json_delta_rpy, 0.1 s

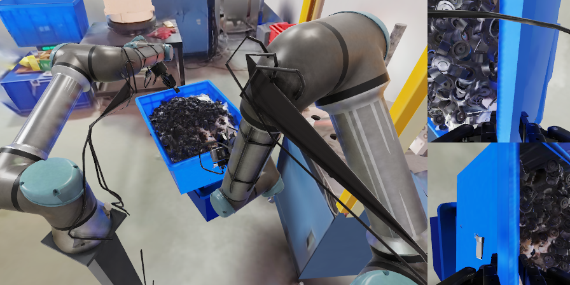R 459 106 576, 46 53 -71, 48 53 70, 30. L 808 493 581, -5 -67 -74, 52 62 -59, 29. Camera -193 -134 1236, 69 29 -66, 38 -92 0

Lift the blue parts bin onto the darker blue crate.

{"right": {"position": {"x": 2.3, "y": -3.0, "z": -1.0}, "rotation": {"roll": -0.1, "pitch": 0.1, "yaw": 0.0}, "grip": 0.00}, "left": {"position": {"x": 2.2, "y": -3.5, "z": -0.6}, "grip": 0.00}}
